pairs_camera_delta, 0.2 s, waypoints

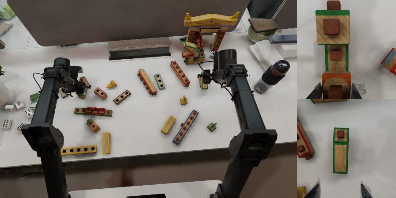R 299 -98 887, 3 -5 100, 100 3 -3, 44. L -353 -42 967, 4 21 98, 100 7 -6, 30. Camera 903, -2 -46 -89

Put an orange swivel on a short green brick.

R: position x=+0 y=+0 z=+0 grip=+1 | L: position x=-2 y=+1 z=+5 rotation rx=+0.5 ry=-0.6 rz=-0.3 grip=-10
